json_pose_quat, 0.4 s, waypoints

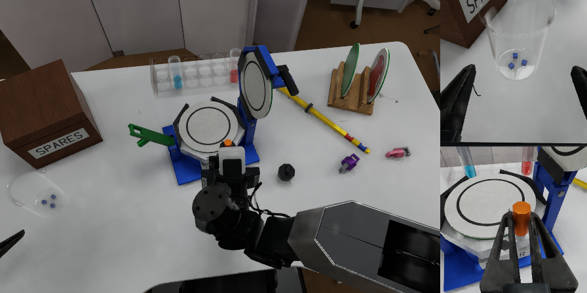R 356 -21 138, 97 -8 -21, -9 -100 0, 13. L 284 432 87, 66 -67 -34, -71 -71 0, 91. Camera 72 32 721, 45 -6 -89, -13 -99 0
{"right": {"position": [0.356, -0.021, 0.138], "rotation": [0.028, 0.778, -0.032, 0.627], "gripper": 0.013}, "left": {"position": [0.284, 0.432, 0.087], "rotation": [0.222, 0.757, -0.313, 0.529], "gripper": 0.091}}

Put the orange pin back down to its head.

{"right": {"position": [0.356, -0.005, 0.130], "rotation": [0.022, 0.764, -0.026, 0.644], "gripper": 0.000}, "left": {"position": [0.284, 0.430, 0.087], "rotation": [0.224, 0.756, -0.312, 0.530], "gripper": 0.092}}
